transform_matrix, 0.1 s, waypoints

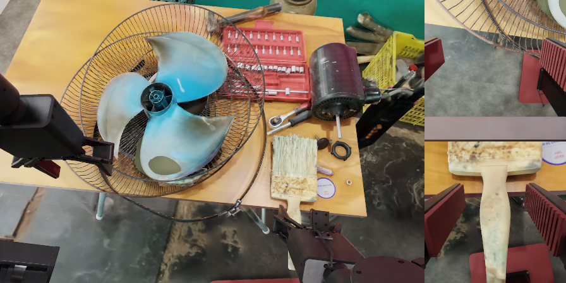R 307 52 33, 53 -8 -85, -14 -99 0, 57. L 374 463 132, -1 -2 -100, 2 -100 2, 86. Camera 204 249 643, 41 -4 -91, -3 -100 3
right matrix: 0.837 -0.144 0.528 0.307 -0.122 -0.990 -0.077 0.052 0.534 0.000 -0.845 0.033; gripper: 0.057
left matrix: 1.000 0.021 -0.005 0.374 0.021 -1.000 -0.019 0.463 -0.006 0.019 -1.000 0.132; gripper: 0.086

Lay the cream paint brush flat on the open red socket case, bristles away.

right matrix: 0.837 -0.149 0.526 0.310 -0.121 -0.989 -0.087 0.052 0.533 0.010 -0.846 0.021; gripper: 0.049
left matrix: 1.000 0.021 -0.005 0.375 0.021 -1.000 -0.019 0.461 -0.006 0.019 -1.000 0.131
